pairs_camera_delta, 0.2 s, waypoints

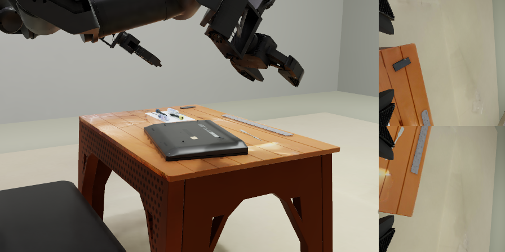R 207 -95 994, 56 44 71, 71 19 -68, 82. L -99 -210 1548, 78 55 28, 22 18 -96, 82. Camera 284, -1 -98 -22

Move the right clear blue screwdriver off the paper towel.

R: position x=-8 y=+0 z=+1 rotation rx=-2.3 ry=-2.8 rz=-0.1 | L: position x=-1 y=+3 z=-5 rotation rx=+0.8 ry=+2.2 rz=+2.9
